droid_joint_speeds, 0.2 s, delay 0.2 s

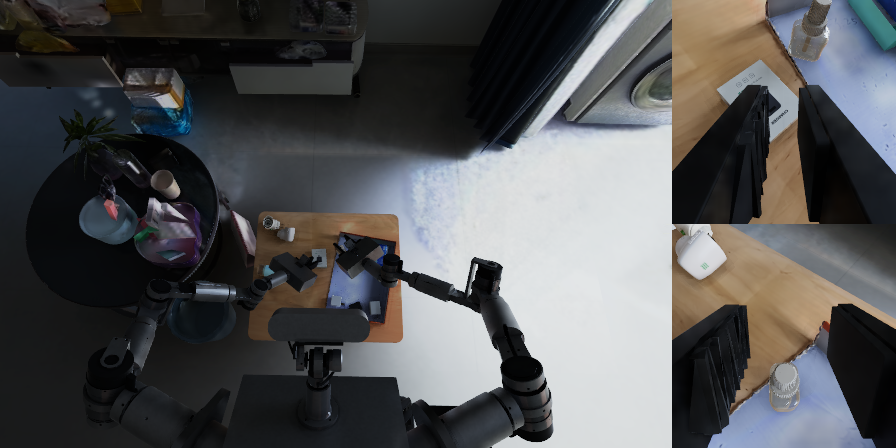R joints -6 64 22 -60 -2 24 60, 514 -56 126, 61 48 -63, 63 -77 3, 40. L joints -3 62 12 -67 6 28 -99, 442 52 110, 46 -49 -74, -62 -78 13, 14. Camera 63 -20 1529, 35 -1 -94, 2 -100 1

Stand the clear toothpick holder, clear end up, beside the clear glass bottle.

[0.00, -0.09, -0.02, -0.18, 0.03, 0.10, 0.00, 0.47, -0.09, 0.17, 0.15, 0.24, -0.26, 0.01, 0.06, 0.80]
